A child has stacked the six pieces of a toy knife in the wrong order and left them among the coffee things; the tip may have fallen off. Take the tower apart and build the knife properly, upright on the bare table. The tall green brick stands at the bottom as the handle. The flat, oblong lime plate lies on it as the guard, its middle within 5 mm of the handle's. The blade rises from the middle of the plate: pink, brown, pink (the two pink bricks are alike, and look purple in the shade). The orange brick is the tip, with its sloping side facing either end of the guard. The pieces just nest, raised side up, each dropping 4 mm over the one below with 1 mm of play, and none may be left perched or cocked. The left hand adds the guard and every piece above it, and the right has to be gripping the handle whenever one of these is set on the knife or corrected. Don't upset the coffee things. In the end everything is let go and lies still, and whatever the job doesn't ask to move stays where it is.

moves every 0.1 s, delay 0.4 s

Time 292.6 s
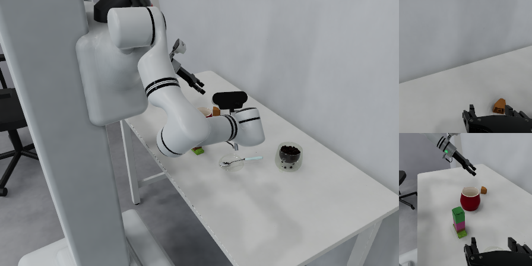C534 R515656484489562578599500514062e486592386 L501667590575567505506500400062e390588579

L505507491499502503487
L511514483499505506487
L519520472500511511492
L522524468500514515500
L520518475501511512500
L516512482501507508500
L508507491501504504500
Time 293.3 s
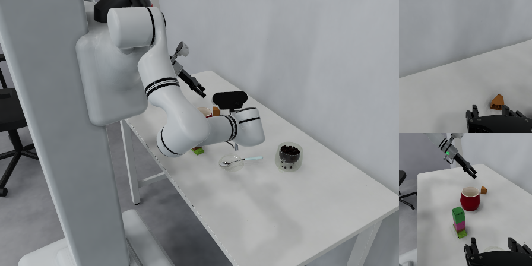C534 R515656484489562578599500514062e486592386 L502672586569572501502500400050e396589579

L504501495
L501500498
L501500498
L501500498
L501500498
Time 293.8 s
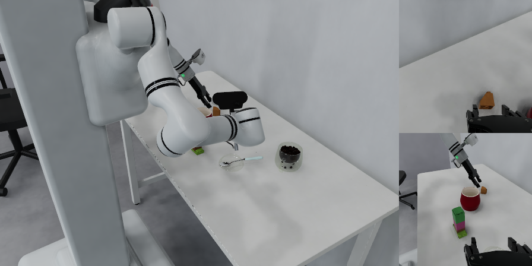C534 R515656484489562578599500514062e486592386 L508680579557582494489500401050e412588579

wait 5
L505505497
L510511494499500500500
L512512493
L510510496
L508509498
L507508499
